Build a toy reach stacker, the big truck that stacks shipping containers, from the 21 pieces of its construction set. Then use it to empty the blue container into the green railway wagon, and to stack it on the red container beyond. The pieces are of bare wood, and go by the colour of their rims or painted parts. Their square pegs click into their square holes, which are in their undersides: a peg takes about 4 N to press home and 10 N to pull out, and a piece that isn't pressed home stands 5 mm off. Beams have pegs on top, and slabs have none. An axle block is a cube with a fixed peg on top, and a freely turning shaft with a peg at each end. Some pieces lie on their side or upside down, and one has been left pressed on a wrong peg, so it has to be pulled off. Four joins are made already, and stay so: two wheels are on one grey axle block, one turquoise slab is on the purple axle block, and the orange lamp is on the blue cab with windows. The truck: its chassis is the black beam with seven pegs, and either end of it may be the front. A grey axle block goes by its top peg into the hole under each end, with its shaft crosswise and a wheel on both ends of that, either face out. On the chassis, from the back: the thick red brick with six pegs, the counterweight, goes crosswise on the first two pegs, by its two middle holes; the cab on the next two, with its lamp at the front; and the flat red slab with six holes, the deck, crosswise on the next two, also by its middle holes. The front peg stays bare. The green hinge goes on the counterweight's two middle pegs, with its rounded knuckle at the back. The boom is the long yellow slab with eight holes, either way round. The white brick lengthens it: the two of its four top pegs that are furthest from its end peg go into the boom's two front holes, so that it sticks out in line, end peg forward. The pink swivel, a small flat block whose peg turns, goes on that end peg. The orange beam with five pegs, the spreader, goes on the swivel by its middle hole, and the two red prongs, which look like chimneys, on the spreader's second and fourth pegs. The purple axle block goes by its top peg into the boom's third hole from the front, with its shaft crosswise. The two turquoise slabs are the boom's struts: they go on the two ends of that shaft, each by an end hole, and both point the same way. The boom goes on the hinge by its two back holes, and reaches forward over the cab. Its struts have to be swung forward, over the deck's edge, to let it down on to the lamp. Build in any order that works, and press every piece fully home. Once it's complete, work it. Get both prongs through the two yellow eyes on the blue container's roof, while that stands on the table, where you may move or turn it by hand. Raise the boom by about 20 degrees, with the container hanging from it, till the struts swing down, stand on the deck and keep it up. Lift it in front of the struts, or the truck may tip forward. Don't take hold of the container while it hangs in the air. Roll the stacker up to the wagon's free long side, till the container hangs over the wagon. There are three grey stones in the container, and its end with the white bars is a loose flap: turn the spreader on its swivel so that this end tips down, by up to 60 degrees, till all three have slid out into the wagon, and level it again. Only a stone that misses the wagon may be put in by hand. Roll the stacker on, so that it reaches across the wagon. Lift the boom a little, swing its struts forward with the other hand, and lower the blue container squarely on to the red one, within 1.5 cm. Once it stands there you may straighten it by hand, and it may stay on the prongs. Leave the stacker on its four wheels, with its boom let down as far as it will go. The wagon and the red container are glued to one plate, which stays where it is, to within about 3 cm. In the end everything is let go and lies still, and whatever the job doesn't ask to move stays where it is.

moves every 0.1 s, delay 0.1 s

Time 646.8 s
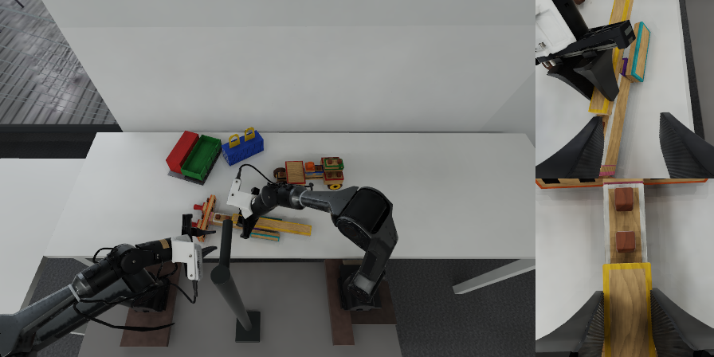C557 R478712345453588509515498599031 L462693322570556543508554416038

R504517496498499497490
R506519494497499496490
R508522492496499495490
R510523490495498494490
R509521491496498494490
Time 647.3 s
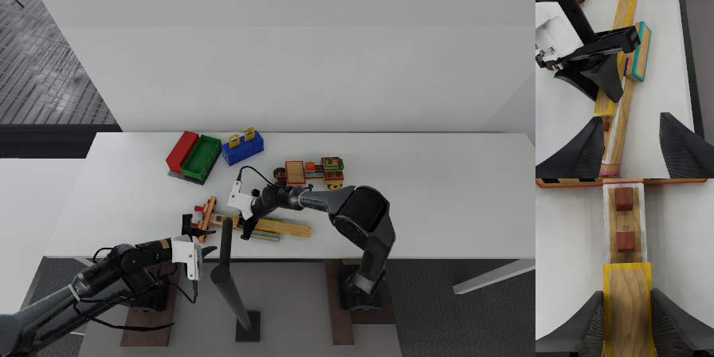C557 R478714345453588509515498599031 L462693322570556543508554416038

R509520491496498494490
R509520491496498494490
R509521491496498494490
R505513494497499496490
R502505497499499499490
R500500499500500500490
R498496501501499501490
R498497500
R499498500
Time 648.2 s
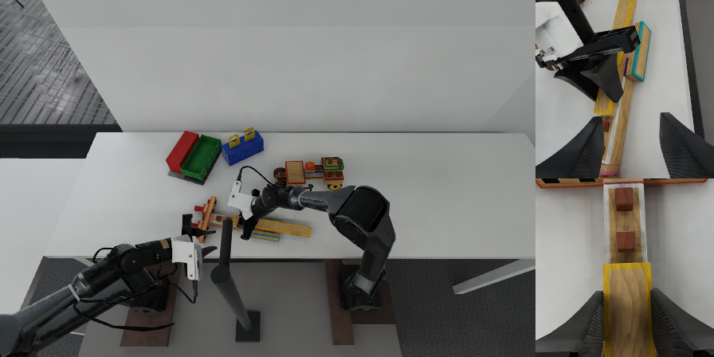C557 R478714345453588509515498599031 L462693322570556543508554416038

R499498500
R499498500
R499498500
R499498500
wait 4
R499499500500500500522
R499499500500500500522
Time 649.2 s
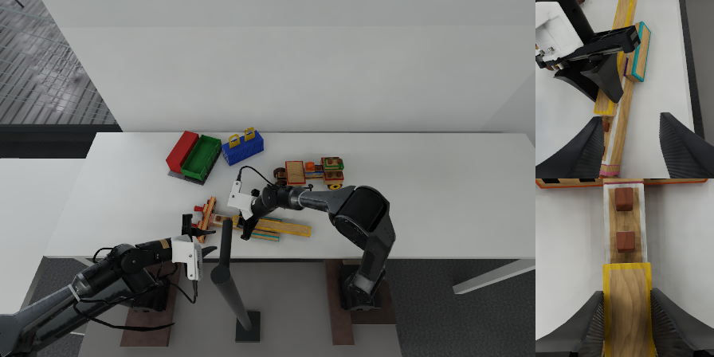C557 R478714345453588509515498599034 L462693322570556543508554416038

R499499500500500500518
hold
hold
hold
hold
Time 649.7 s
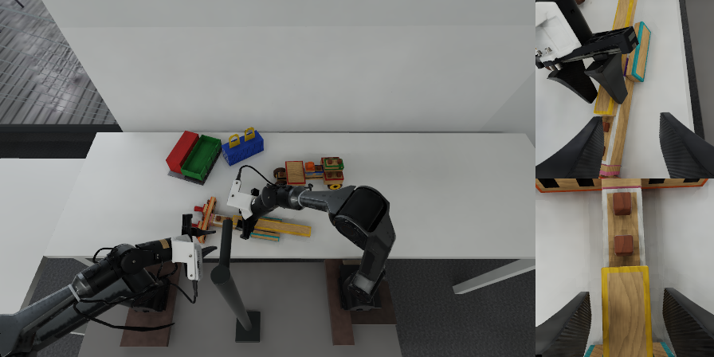C557 R477713345452588509515498599051 L462693322570556543508554416038

R506495498
R511488497
R517479495
R523475494498500498500
R533480495498500497500 L500501501495497499500
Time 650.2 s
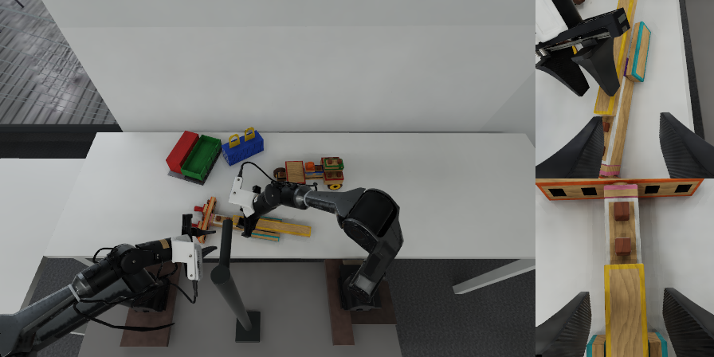C557 R480705345451587510515497599051 L462693322570556543508554416038

R541486496498500497500 L501502502490494498500
R541492497498500497500 L501503502488492497500
R541494497498499497500 L502504501485491496500
R542494497498499497500 L502504501484490496500
R539496496498498497500 L502504500485491497500
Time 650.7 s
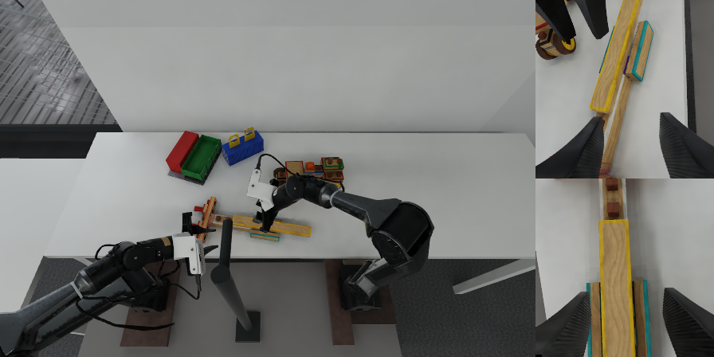C557 R495697345451587511516496599051 L463694323569560542518542411038

R540496496497498497500 L502504500484491496500
R541496495497499497500 L501505500484491497500
R539497495496499497500 L501505500485492497500
R525502494496499498500 L502504500483490496505
R512507494495498498500 L503505500481488495505
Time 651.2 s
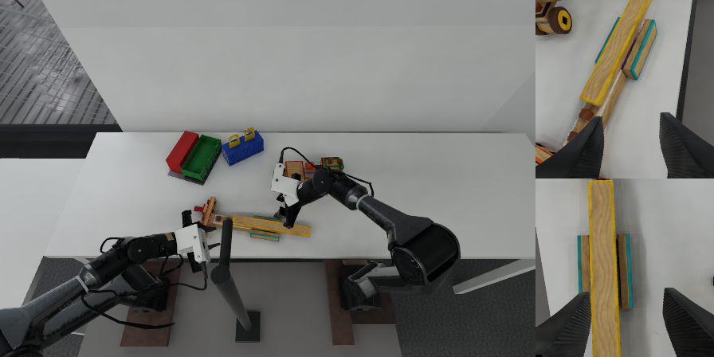C557 R510691346452587513516494599051 L463695324566564539532524408040

R504510494495498498500 L503505500478486495500
R502511494495499499500 L503505500478486495500
R501510495495499499500 L503505500477486495500
R501510495495499499500 L503505499478486495500
R501509495495500499500 L504505499478486494500
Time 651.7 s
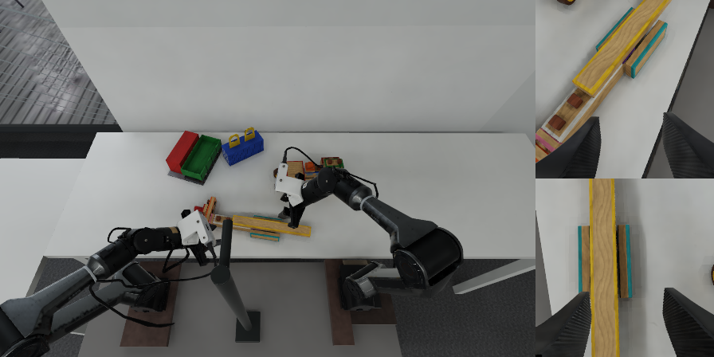C557 R511691345453587511514495599051 L464696326563570534551497414043

R500507496496500499500 L504505498478486494500
R499505498 L504505498477486495505
R499502499 L504504498477486495505
L504504498477485495500
L504504497478485495500
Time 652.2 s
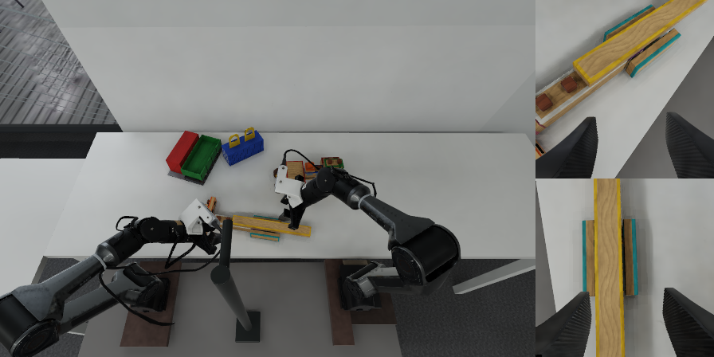C557 R511693344453588509514498599051 L466697327560574529567472431047

L504504496478486494500
L504504496477486494500
L505504496477486495500
L505503496477486495500
L505503496477486495506
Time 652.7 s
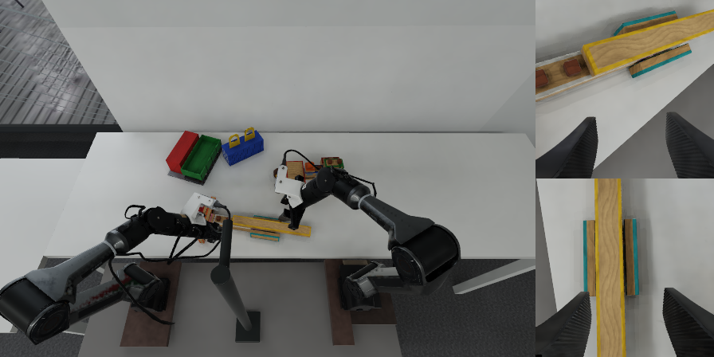C557 R511693344453588508514498599051 L467699329558578522578453459047

L504502495478486494506
L505502495478486494500
L505502494477486494500
L505502494477486494500
L505501494477486494500
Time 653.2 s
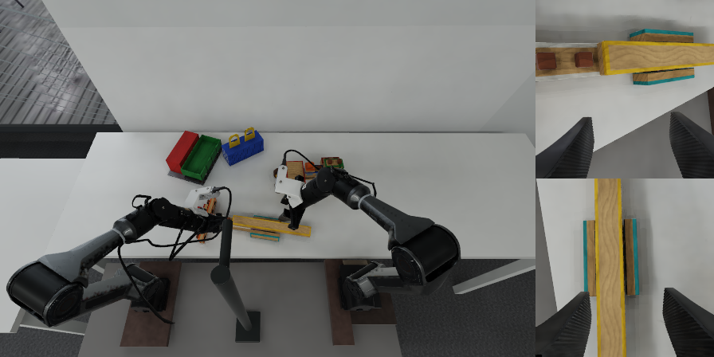C557 R511693344453588508514498599051 L468700333558580517582443491053

L506501493477487494500
L506500494477487494500
L506500494477487494500
L506499493476487494500
L506499493476487494500
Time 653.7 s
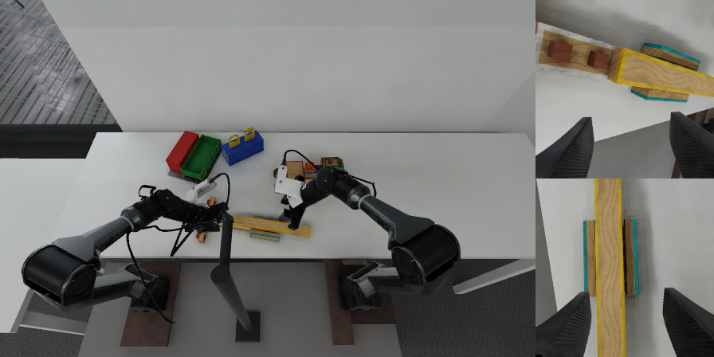C557 R511693344453588508514498599051 L470701336558581510577441525053

L506498492476487493500
L506498492477487493500
L507497492476487493500
L507496492476487493500
L507496492476487493500
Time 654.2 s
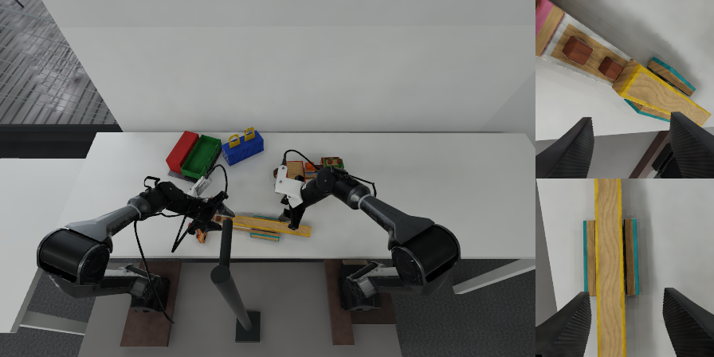C557 R511693344453588508514498599051 L471703340560580504565449556053

L507495491476487493500
L507495491476487493500
L507494491476487492500
L507494491475487492500
L507493491475487492500
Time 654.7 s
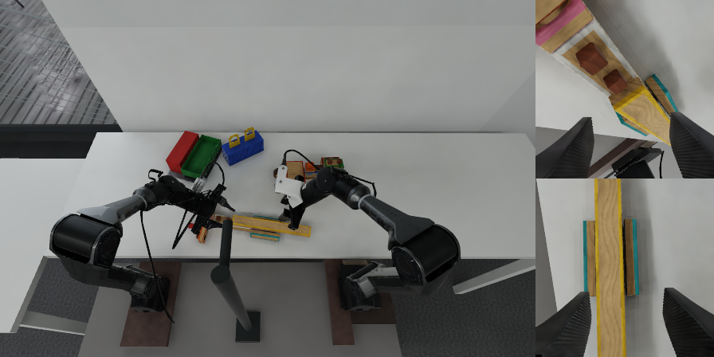C557 R511693344453588508514498599051 L472705344562579499547464581053

L507492491475487492500
L507491491476488491500
L507490490477489491500
L508489488481493491500
L508488487482494491500
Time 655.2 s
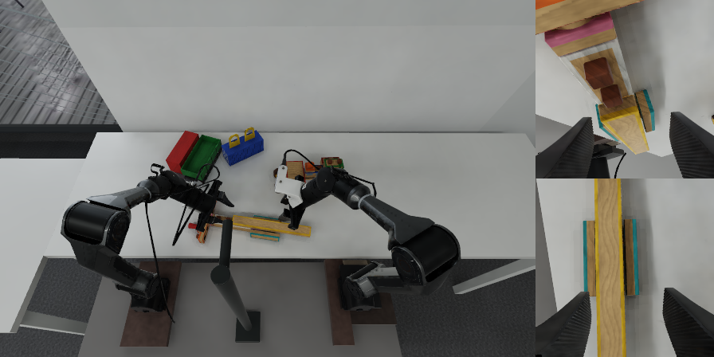C557 R511693344453588508514498599051 L472707348565576495526484595053

L508488488481493491500
L508487487482494491500
L508486485486497492500
L508485482490501492500
L508484481493503492500
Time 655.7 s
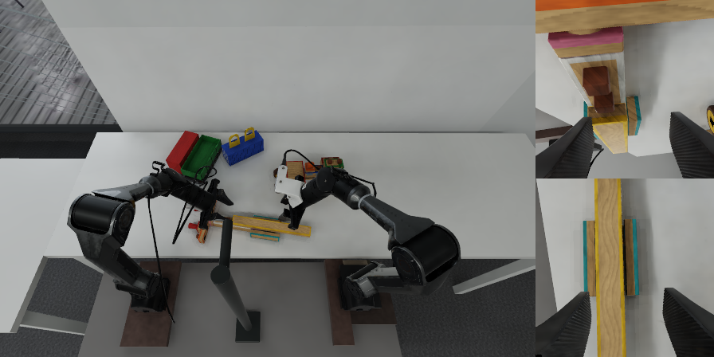C557 R511693344453588508514498599051 L472708350567574493515495599053

L508484481493504492500
L508484481493504492500
L508484481493504492500
L507486482494504493500
L505488485496503494500
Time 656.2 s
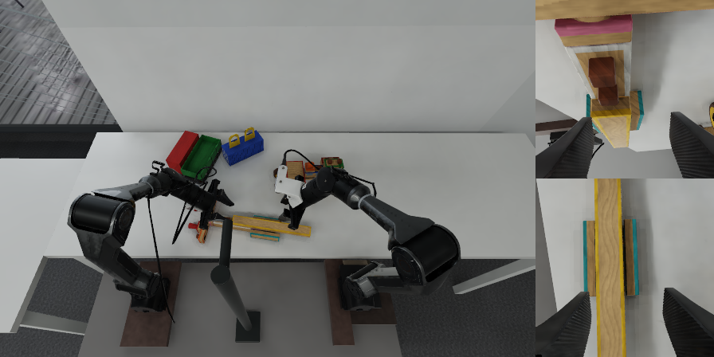C557 R511693344453588508514498599051 L473706348569572490516498599053

L504491488497503496500
L502495491498502498500
L501498494
L500500496
L500501498
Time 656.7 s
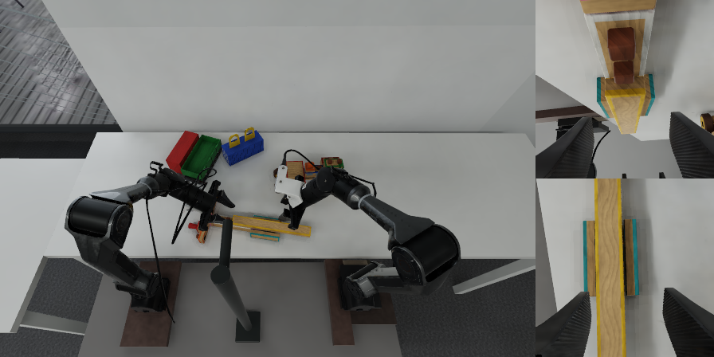C557 R511693344453588508514498599051 L474703346571569488518500598053

hold
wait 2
L510511498
L521522496
L518521498
L517523501
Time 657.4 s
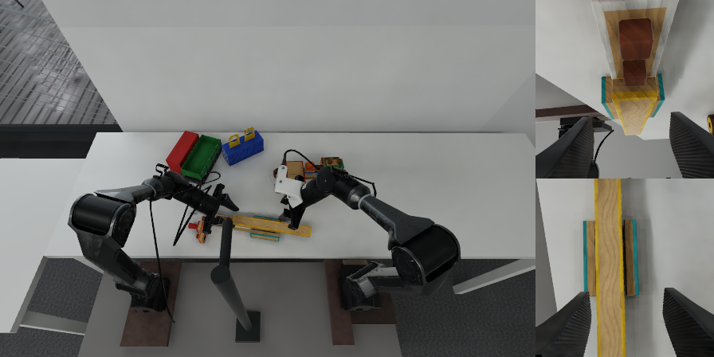C557 R511693344453588508514498599051 L478707343572568486519501598053

L518524502501499501500
L516521501
L511517501
L505510502
L501507502
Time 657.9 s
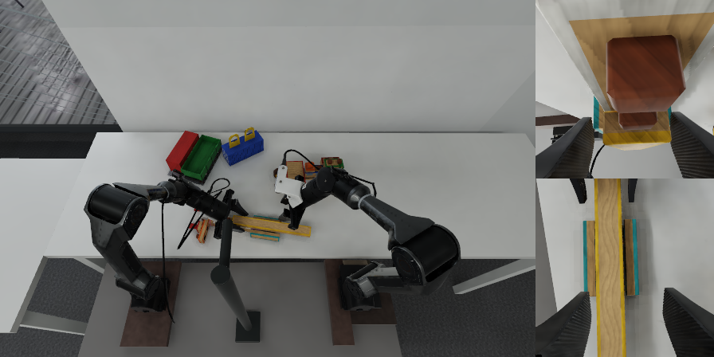C557 R511693344453588508514498599051 L484713343572568487517501598053

L499505501
L499504501
L499504501
L499504501
L499503501501500501460
L500502501500500500460
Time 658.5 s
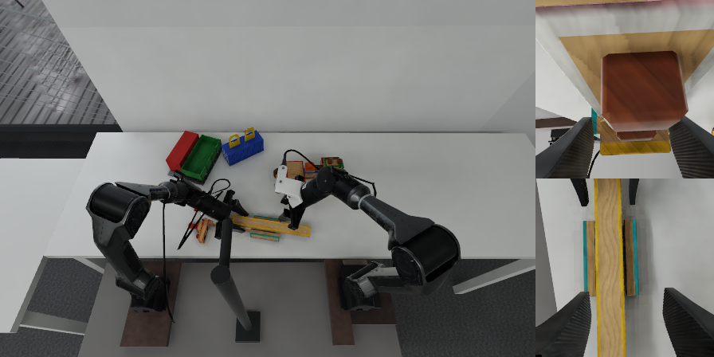C557 R511693344453588508514498599051 L484714344571569487517501599038

L500501500500500500463
L500501500500500500470
L500501500500500500470
L500501500500500500470
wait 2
R512498507501507505500
R525497513501514509500
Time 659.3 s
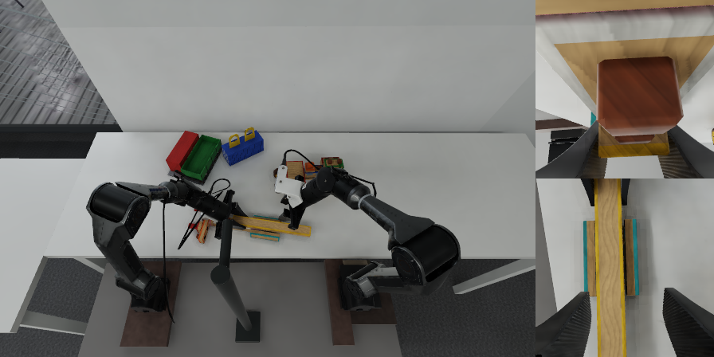C557 R512693345453588509516499599051 L484714344571569487517500599031

R534495517502519512500
R536493520503520513500
R536493520504520513500
R536493520503520513500
R533493517503519513500 L500486500
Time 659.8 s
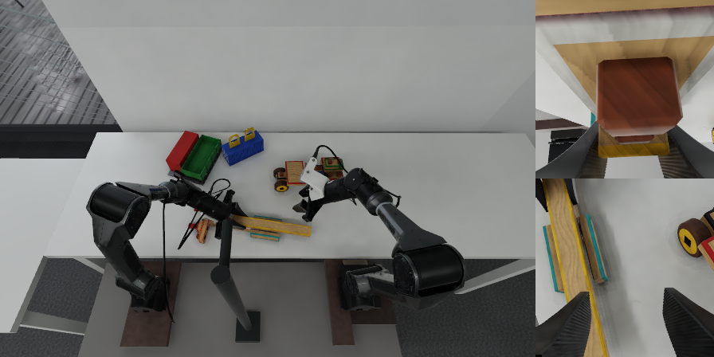C557 R526691353444579526544501590051 L484714344571569487517500599031

R530494515502517513500 L499470500
R522495510501513511500 L500466499
R520495509501512511500 L501455501
R522495509500513512500 L503447502
R518495507500511511500 L503451502
